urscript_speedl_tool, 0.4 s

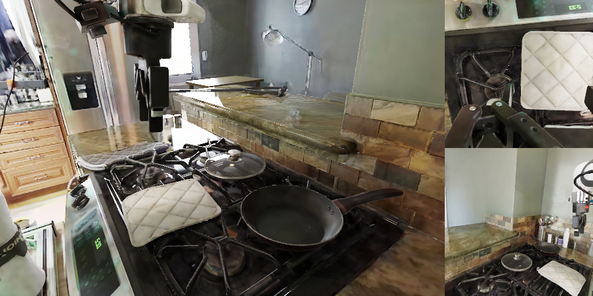R -134 127 433, -11 99 -7, -46 1 89, 81. Camera 422, -1 38 93, 100 4 0

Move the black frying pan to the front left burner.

speedl(in_tool([-0.211, 0.024, 0.080, 0.50, -0.17, -0.15]), a=5)
rq_move(85)
